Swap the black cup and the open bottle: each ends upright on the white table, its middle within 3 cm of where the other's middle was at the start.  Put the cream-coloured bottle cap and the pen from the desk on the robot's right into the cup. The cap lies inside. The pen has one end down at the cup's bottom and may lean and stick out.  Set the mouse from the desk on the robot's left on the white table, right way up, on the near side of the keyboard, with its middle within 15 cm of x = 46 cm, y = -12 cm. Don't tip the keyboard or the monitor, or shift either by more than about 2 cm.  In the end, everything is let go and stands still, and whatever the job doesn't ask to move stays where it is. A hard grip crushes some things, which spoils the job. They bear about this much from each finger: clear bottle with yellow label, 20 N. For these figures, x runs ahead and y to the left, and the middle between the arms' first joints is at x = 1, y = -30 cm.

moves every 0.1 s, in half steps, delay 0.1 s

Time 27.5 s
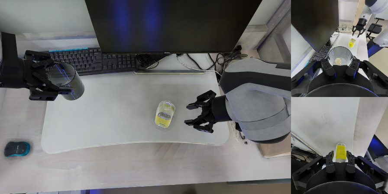C565 R540660306440579513479500402046e579526220 L448622319573563527535500406072e420526199

R498498496
hold
hold
hold
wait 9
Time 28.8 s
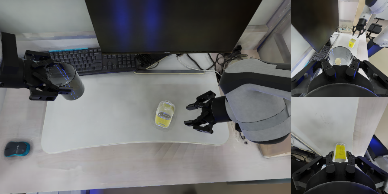C565 R540660305440579512479500402046e579526220 L448622319573563527535500406072e420526199

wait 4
R500516500
R500530500
R498560499
R497586500
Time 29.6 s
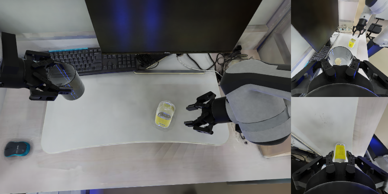C565 R540661305439578513479500402046e579526222 L448622319573563527535500406072e420526199

R496604502
R494606508496500495500
R488602516497500493500
R475580524497500493500
